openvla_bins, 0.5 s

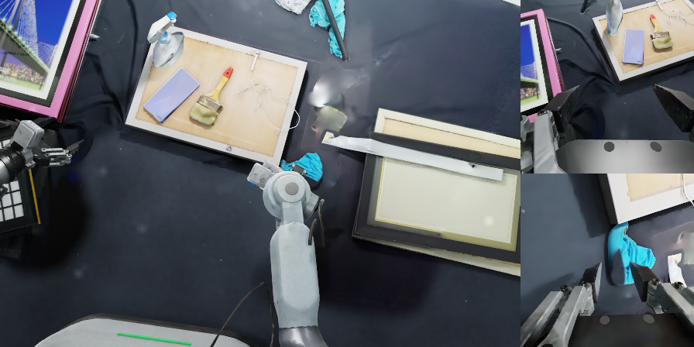R 86 14 1193, 12 -10 99, 47 -87 -15, 38. L -439 -100 1042, 41 -48 77, 82 57 -7, 89. Camera 1246, 0 -13 -99

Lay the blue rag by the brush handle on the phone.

132 126 150 128 128 128 0 128 128 128 128 128 128 225
